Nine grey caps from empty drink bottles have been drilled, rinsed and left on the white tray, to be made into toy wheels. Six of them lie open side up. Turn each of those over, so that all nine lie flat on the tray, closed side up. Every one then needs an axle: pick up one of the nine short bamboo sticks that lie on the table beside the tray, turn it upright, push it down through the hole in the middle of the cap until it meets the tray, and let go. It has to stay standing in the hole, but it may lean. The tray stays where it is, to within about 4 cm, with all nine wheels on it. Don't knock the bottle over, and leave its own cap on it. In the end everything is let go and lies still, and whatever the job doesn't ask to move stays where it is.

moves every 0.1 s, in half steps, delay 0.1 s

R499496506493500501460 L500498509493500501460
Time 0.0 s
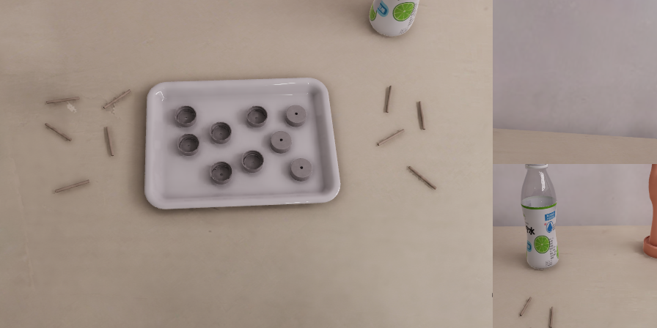C565 R577620292500511599600500500100 L428609299511487599599490487100

R500492513487500500460 L502496519487500500460
R501486531473500500461 L503494539477500502466
R500478547465500499480 L505486554470502503485
R496480560461498497492 L511486570467502504495
R492486567462494495500 L517486579468504502500
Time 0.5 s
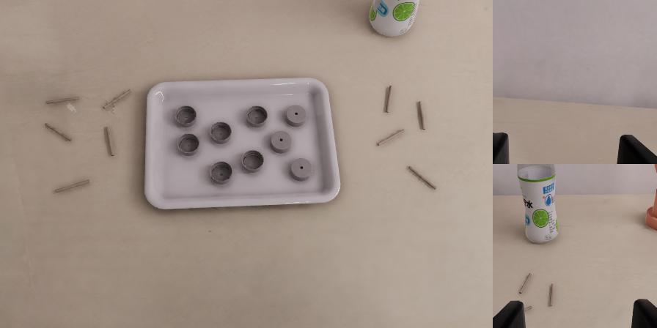C565 R577620297500528596600500500048 L429611305512504599599490489052

R494494555470496497500 L516490568475504501500
R490502553472492493500 L523490568482506500500
R485508555473488492500 L529492574483508498500
R482510556474486490500 L533492575486510498500
R476510555474484490500 L542492575488510497500
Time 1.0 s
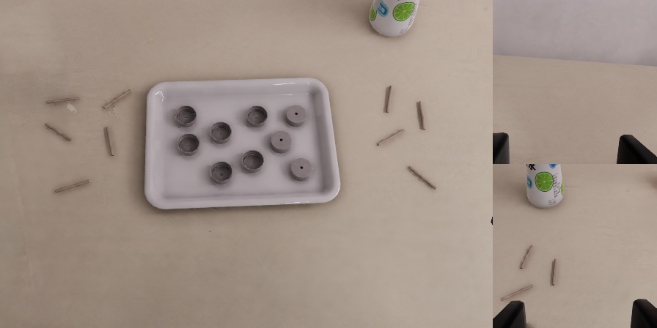C565 R575620309497551586600496506047 L433613320515527595599490487052

R470512552475480488500 L549494574491512496500
R469514547477480489500 L550494571492512494500
R465514541479476488500 L557494567495514493500
R460514536481474489500 L565494564497514492500
R459512534484474488500 L565494558499516493500
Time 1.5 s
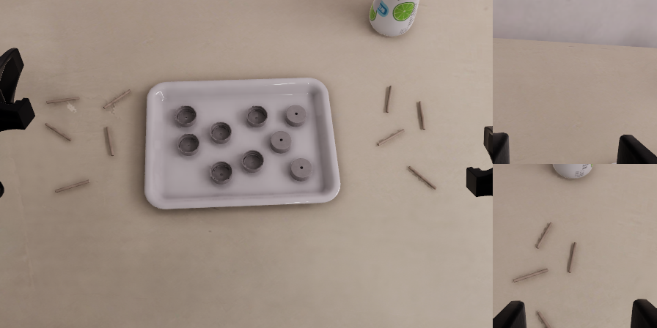C565 R570624317491564576598491519047 L442616332523535591597486481052

R457514530485472489500 L572496552502518492500
R453516529485472489500 L579492549503518490500
R455512525486472491500 L579492544503518490500
R451512523486472491500 L583492540503518488500
R449516522486470491500 L587496537502518487500
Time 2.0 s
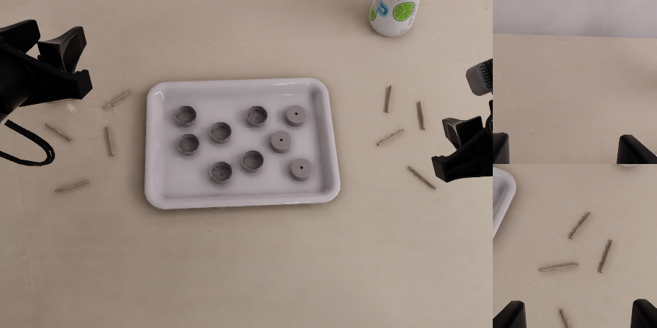C565 R561628323483574565592488538047 L456619342534537586594481471052

R450516521488470492500 L585496532503518488500
R440520522486464491500 L584498529503518488500
R431524524485460490500 L587500526503518488500
R423528523485456490500 L575498520503516490500
R420532519485454490500 L561496516503512493500
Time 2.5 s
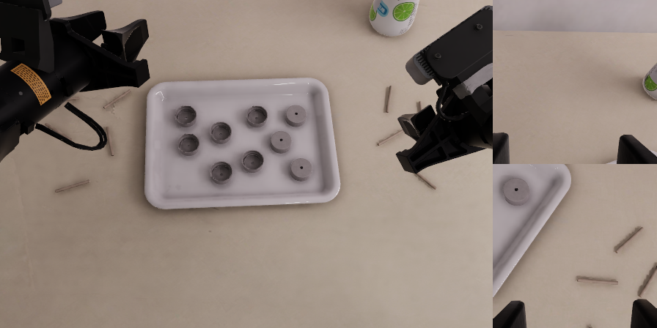C565 R548633328473582550577487563047 L473623347547536580588475460052

R420534515486452493500 L537490511503508493500
R416536513486452493500 L522486506504504495500
R416538509487450496500 L513484506504502495500
R415540506487450496500 L511484505504502495500
R442526501492466498500 L508484506506502496500
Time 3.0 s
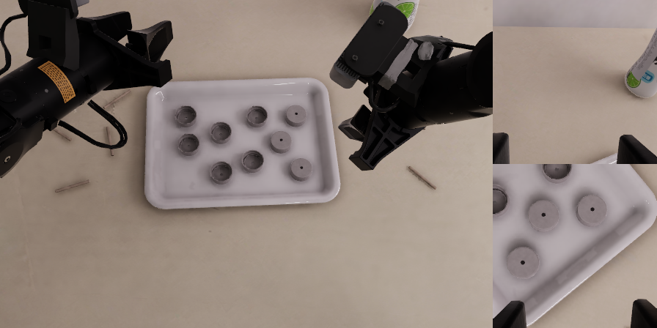C565 R532642330463588530551492585047 L477624348550536579587474458052

R441526498491466500500 L508484506506502496500
R436530496490464502500 L507486503
R445524498493470501500 L505492503
R442528492492468503500 L504496502
R440530491492466503500
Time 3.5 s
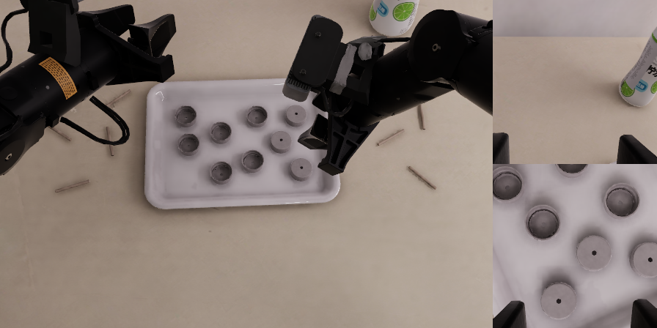C565 R521648330459590517532497595047 L478622348551533580586473456052

R446526492494468504500
R456528490494474504500
R464528492496480503500
R469526494496484503500
R474522494496486503500
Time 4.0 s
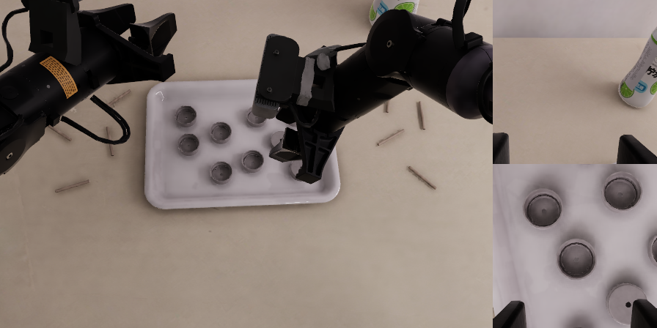C565 R513654329456589507516501599047 L478621348551533580586473456052

R478516496498488504500
R484514497498492504500
R490514497
R491514500
R493516501
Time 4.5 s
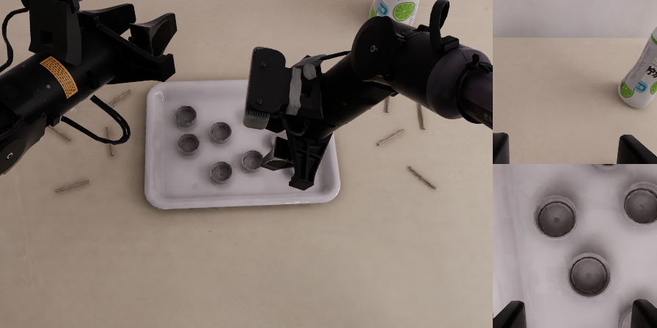C565 R510658328455589502510502599047 L478621348551533580586473456052

R496516500
R496512500
R496508498
R498504499
hold
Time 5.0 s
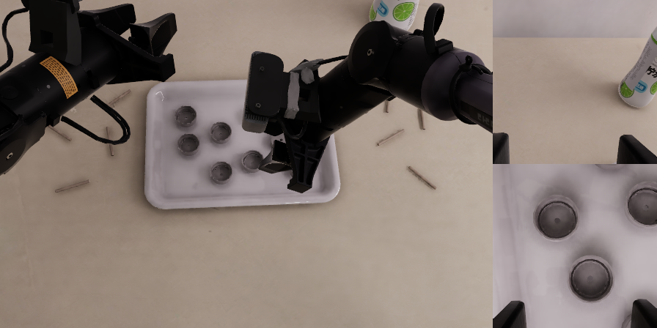C565 R510660328454589502510503599047 L478621348551533580586473456052

hold
hold
hold
R481522511
R467536518
R467534522
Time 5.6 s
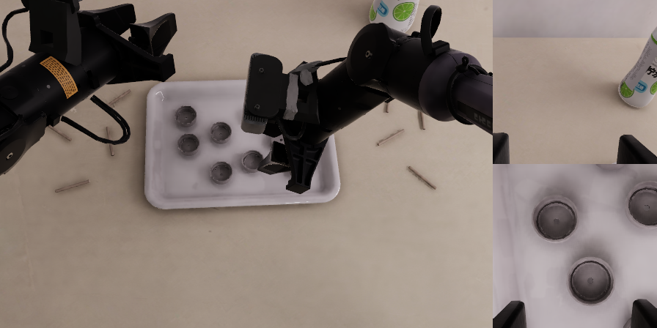C565 R509662328454589502510503599047 L478621348551533580586473456052

R476532517
R488528512
R495528511
R497518507
R498516504
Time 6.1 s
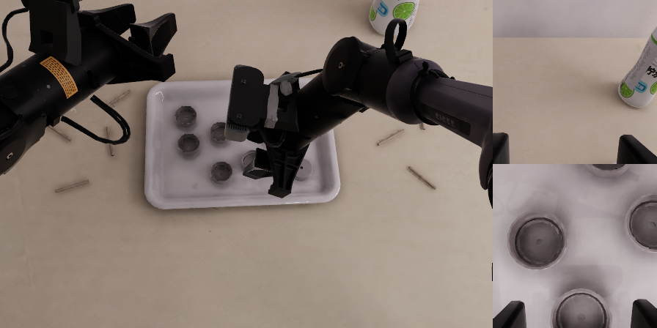C565 R505670330454589502510503599047 L478621348551533580586473456052

R500516500
R500518500
R500514500
R500514500
R500514500
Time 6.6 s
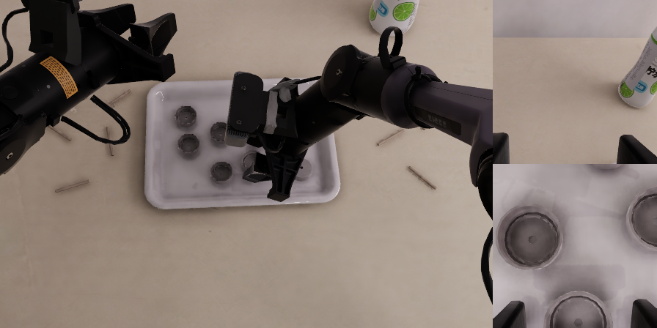C565 R505673330454589502510503599047 L478621348551533580586473456052

R500514500
R500512500
R500508500
R501506498
R502506496
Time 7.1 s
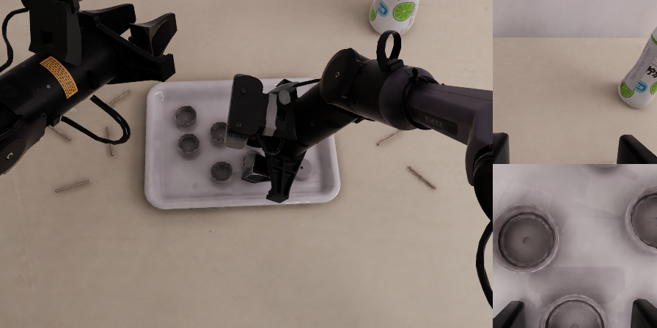C565 R505674330453588503510502600047 L478621348551533580586473456052

R502506496
R502506496499500497474
R502506496499500497474
R503506495498500499485
R503506495496498498492
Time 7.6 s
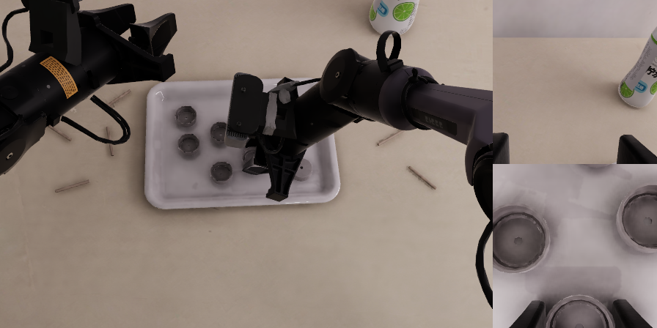C565 R505675331454588504511501599029 L478621348551533580586473456052

R503506495496498498492
R501504494496498498492
R501504494
R501504494
R502504496
R502502496
R500502496
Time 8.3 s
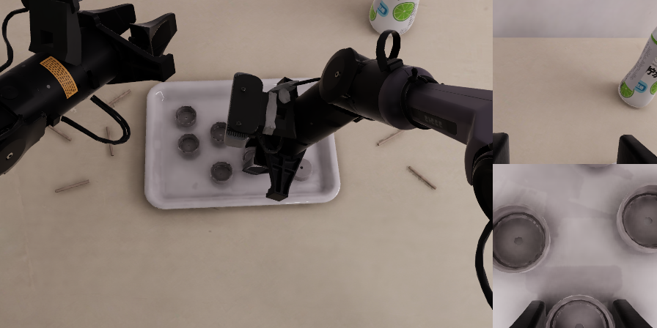C565 R505675331454589504510501599029 L478621348551533580586473456052

R500504496
R502502496
R501502498
hold
R499502497
R501502498
hold
R501486498
R498470499
R496442498496508505490
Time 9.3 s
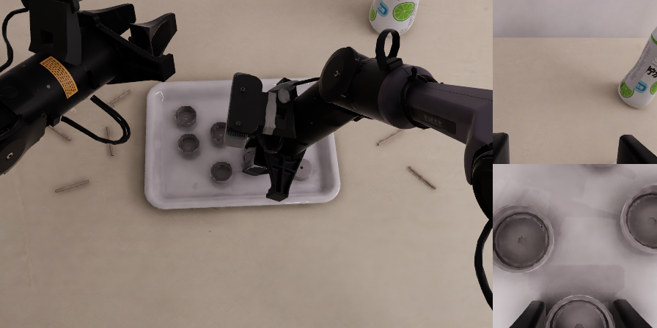C565 R505674330454589502510503599029 L478621348551533580586473456052

R492414503497514507490
R488414512500514509490
R479408521499524515490
R474408525496534518490
R471408524491540523490
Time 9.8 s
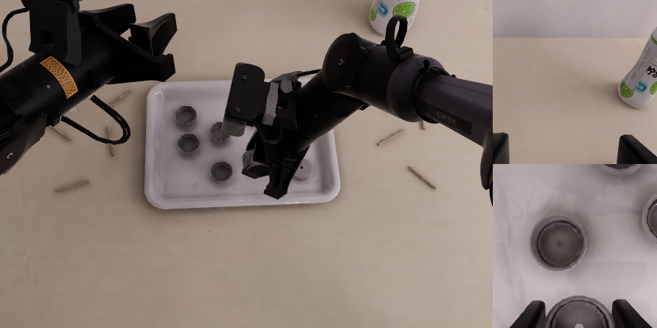C565 R504667327453588496519514597029 L478621348551533580586473456052

R468406525488544525490
R468406525487546527490
R470404526486546529490
R470402526484546528490
R470400526484544528490
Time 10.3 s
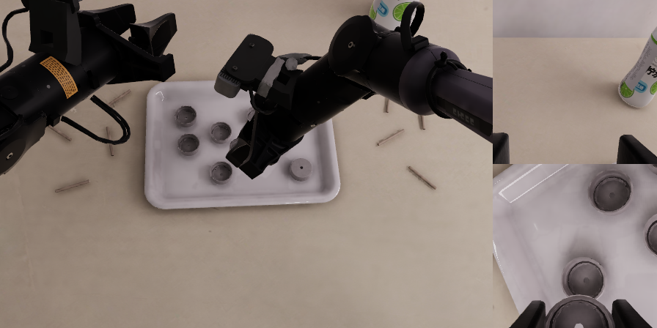C565 R500657326443582496543533584029 L478621348551533580586473456052

R471400524484542528490
R474398523482542529490
R474396523482540529490
R474394521481540531490
R475392519479540530490
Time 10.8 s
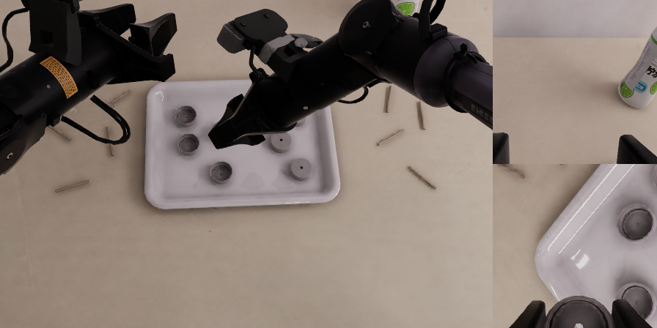C565 R495646326433574496557554561029 L478621348551533580586473456052

R476392517479538530490
R479390516479538530490 L497490492503500495500
R480390515479536530490 L494478484507502490500
R480386515476534531490 L491460467512504479500
R482386514476534531490 L486446451518504471500
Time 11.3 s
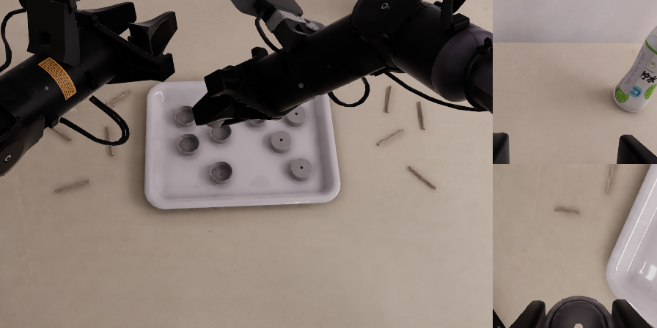C565 R491635325425566497561571535029 L478619347553530580585472455052

R484384510474532532490 L482436436522506464500
R485382508474532532490 L480432431523508460500
R486380507474530532490 L479432423522510459500
R488378506472528531490 L480436417522514459500
R492380503474524532490 L479444414518516462500
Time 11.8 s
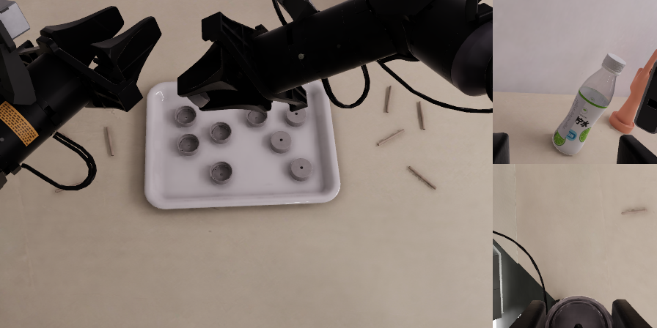C565 R487620324415552497552585500029 L476605333562500578571458443052

R493384501475522530490 L481450415517516464500
R496398503483518525490 L483464434513512473500
R496400503483518525490 L485468435512512475500
R498396499481518526490 L483468430513514473500
R499402502486516524490 L486474436509514476500
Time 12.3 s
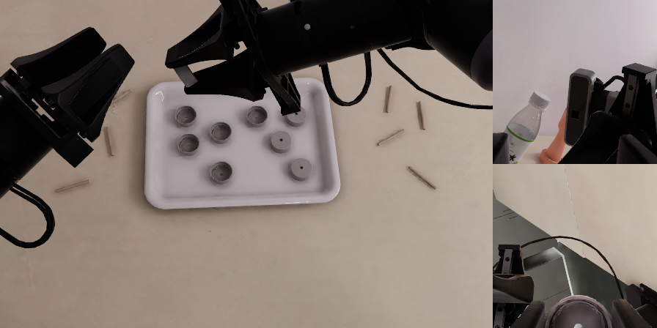C565 R485610322410543497542588478029 L475596320568480571556452433052

R501392498481516526490 L499466451510514478500
R503384495477516529490 L508458464510512478500
R495394487481512526490 L512466479508508484500
R488408483490508522490 L509476491505504489500
R485424484498506517490 L504486502504500495500
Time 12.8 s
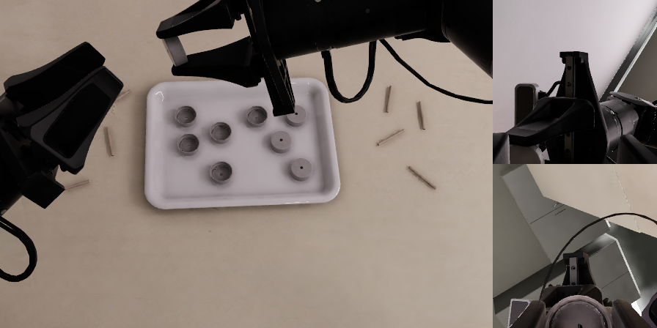C565 R484598320405531496529585455029 L476588311571465562542450424052

R485434486502504514490 L503492508
R485436486505504513490 L503494508
R487438489506504512490 L501496507
R489438490507504512490 L501496507
R490438493507506512490 L501498507
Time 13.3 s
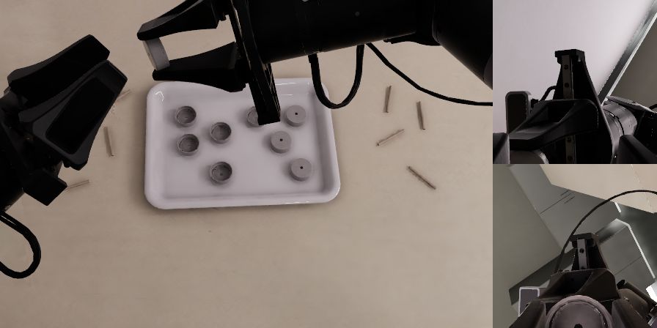C565 R480595316404529493528583451029 L477587311571463561541451423052

R492438494507506512490 L503498508
R495442497507506512490 L500500509
R498444504510508511490 L498502508
R500446504510508511490 L498506508
R502448505511508510490 L498506508
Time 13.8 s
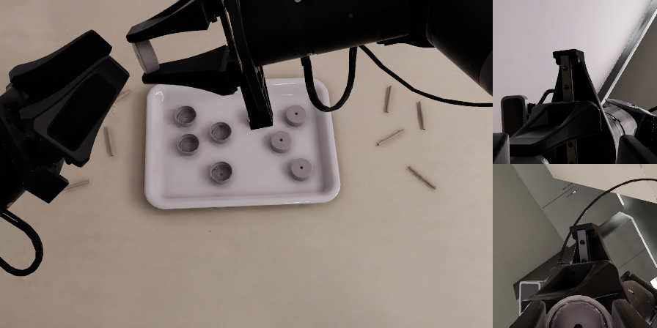C565 R479594315404527492528582449029 L478586311570462560540451422052

R502448505511508510490 L498506508
R502448505513508511490 L498506508
R500456504511506510490 L499506506
R500474504506504505490 L498504504
R500490504
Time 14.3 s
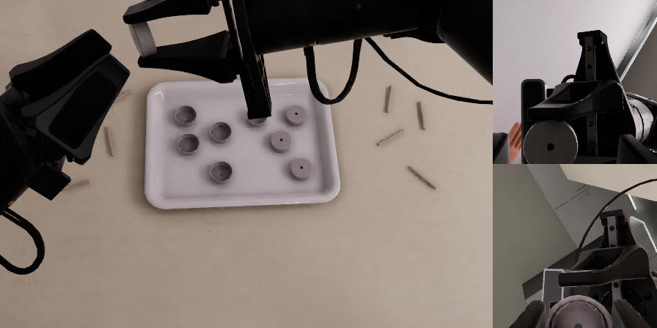C565 R479588315403523496522585452029 L477586312570464562542451424052

R501498503
hold
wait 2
L512500512501500498495
L524498525501500498495
L525490526502500496493
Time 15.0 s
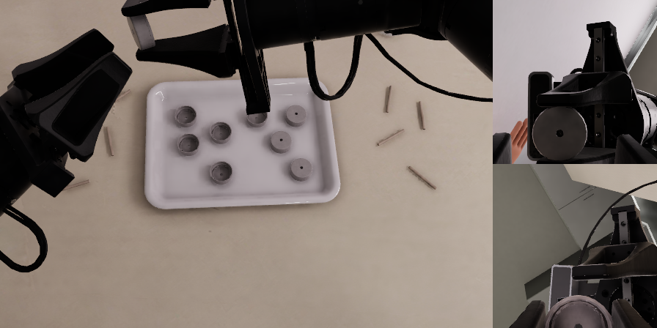C565 R479587316403523496522585453029 L478587313570465562542450424049

L524484520504500497495
L517484510
L511486505
L506492501
L503494499
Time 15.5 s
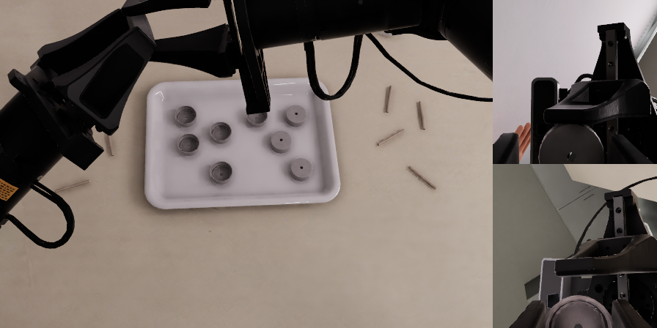C565 R479587316403523496522585453029 L482585317570464562542451424044

L503498499
hold
L504498497501502498477
L502496496501500498477
L501496498501500498488
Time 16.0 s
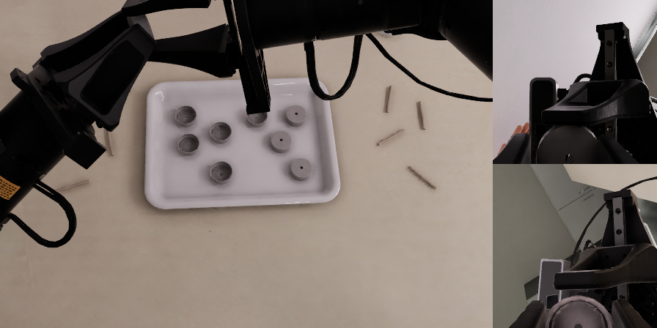C565 R479587316403523497522585453029 L483585317570464562542451424028

L498498499501500498493
L498498499501500498493
L497498501501500498493
R499500497500500500516 L498498499500500500504
R499500497500500500516 L498498499500500500490
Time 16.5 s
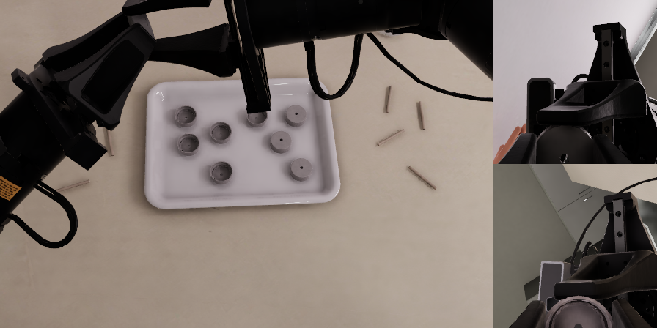C565 R479587316403523497522585453032 L483585317570463562542451424028

R498502499500500500511
R499502497 L498498499500500500504
R499500497
hold
R515504511500502500500 L501498498500500500490
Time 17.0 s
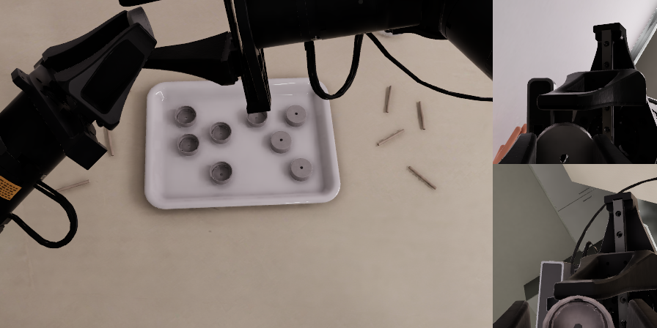C565 R479587316403523497522585453043 L483585317570463562542451424028

R528506525501506498500
R542534529504508487500 L488512492499500502504
R549558523507508477500 L475524488496498505500
R539560512507504477500 L476528486496498505500
R531568504507504472500 L485546499489496515500
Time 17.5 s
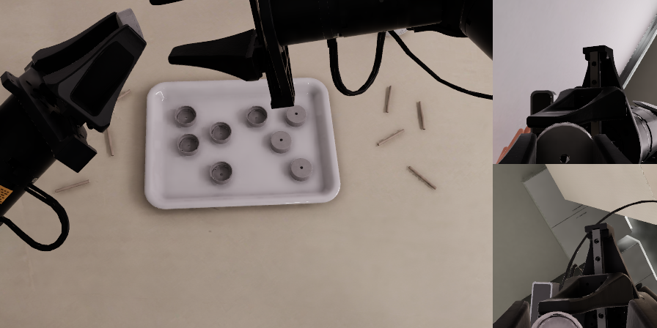C565 R486594319405532501527584453043 L480586316569464563543451424028

R528576498509504467500 L493560514486492524500
R524570496510504469500 L495560520484492524500
R525574494511502468500 L507562537484490530490
R529578490512500466500 L520562552484488534504
R525566490510500469500 L522552551486490533500
